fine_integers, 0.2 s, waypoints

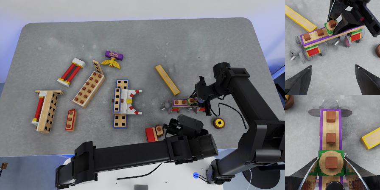R 304 -229 100, -1 52 -85, 100 1 0, 31. L 189 -183 157, 68 -26 -68, -36 -93 1, 61. Camera 5 -8 847, 41 0 -91, -1 -100 0
30401,-22856,10037,-19048,-19155,-5327,3096,18940,-18343,15689,27042,-4934,11808,6100

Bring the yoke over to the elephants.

30283,-23180,9079,-19203,-19252,-4979,0,18936,-18360,15669,27049,-4941,11806,6144
